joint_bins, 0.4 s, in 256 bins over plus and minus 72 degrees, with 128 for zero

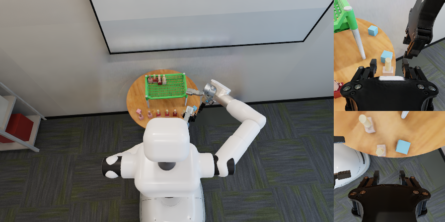R joints 85 42 -100 -76 40 53 47, 488 -237 107, 6 12 -99, 87 -49 -1, 38. L joints -23 2 66 -87 -37 24 44, 441 -166 128, 80 -39 -45, -43 -90 1, 43. Camera -194 -13 1340, 48 1 -88, -1 -100 -2

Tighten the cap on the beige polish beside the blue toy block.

135 120 116 134 121 123 139 136 129 127 132 142 131 115 122 154
